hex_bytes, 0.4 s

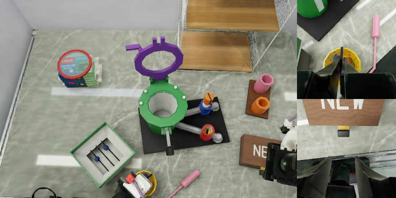R 345 762 110, 5 97 23, 98 0 -20, 44. L -36 781 96, 62 40 68, 73 2 -68, 5. Camera 869, -3 90 43, 100 3 0

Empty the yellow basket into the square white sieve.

8008008008008008007A0A027465168C96BAA5BFFF
